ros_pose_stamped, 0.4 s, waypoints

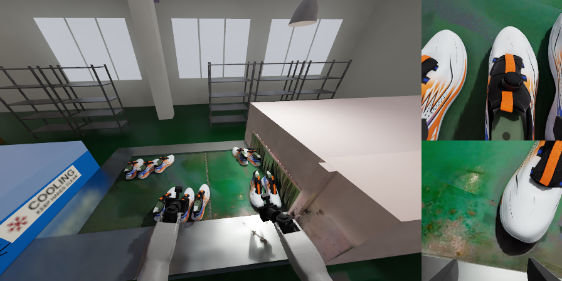R 561 -245 164, 74 12 -66, 22 -97 7, 48. L 603 269 183, 76 6 -65, -4 -99 -14, 89. Base. Camera 149 61 928, 84 0 -54, -1 -100 -2
right_pose: {position: {x: 0.5609, y: -0.2445, z: 0.1644}, orientation: {x: -0.903, y: -0.116, z: -0.414, w: 0.014}}
right_gripper: {position: 0.0484}
left_pose: {position: {x: 0.6033, y: 0.2689, z: 0.1833}, orientation: {x: -0.906, y: 0.048, z: -0.416, w: 0.055}}
left_gripper: {position: 0.0893}
base: {forward: 0.0000, left: 0.0000, turn_left: 0.000}

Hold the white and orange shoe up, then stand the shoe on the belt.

right_pose: {position: {x: 0.5274, y: -0.2301, z: 0.1511}, orientation: {x: -0.893, y: -0.202, z: -0.398, w: 0.062}}
right_gripper: {position: 0.0501}
left_pose: {position: {x: 0.6135, y: 0.2194, z: 0.1853}, orientation: {x: -0.915, y: 0.066, z: -0.397, w: 0.018}}
base: {forward: 0.0000, left: 0.0000, turn_left: -0.001}
